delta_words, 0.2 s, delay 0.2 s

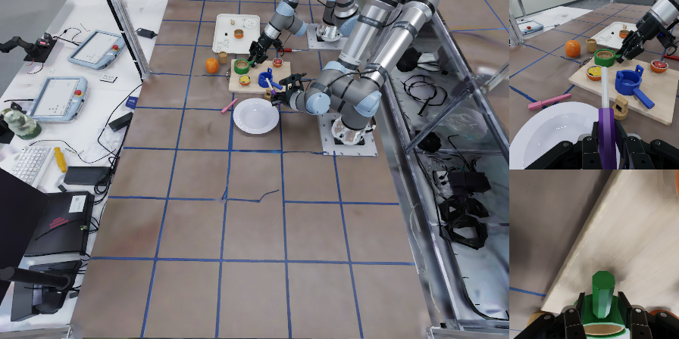R 14 960 1189, -52 81 -27, 45 0 -89, 40. L 121 841 834, -41 58 70, 87 1 50, 19. Camera 1000, 3 88 48, 100 -3 0

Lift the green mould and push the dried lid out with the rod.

R down 1 close 40 L right 0 close 18
